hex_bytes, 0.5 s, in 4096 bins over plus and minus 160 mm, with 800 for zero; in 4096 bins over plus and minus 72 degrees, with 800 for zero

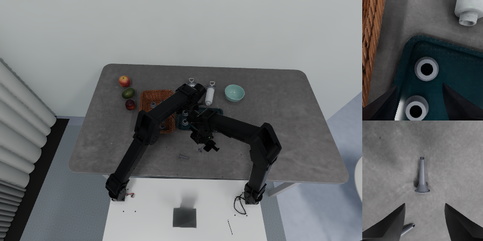R 110 883 412, 1 100 -1, 71 -1 -70, 42. L 30 875 627, -10 92 38, 98 1 22, 47. Camera 953, 1 84 54, 100 -1 0

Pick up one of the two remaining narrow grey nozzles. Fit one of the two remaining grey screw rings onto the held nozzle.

7D47D6A668006F87F986F7EE88AA677FC80F7F673E
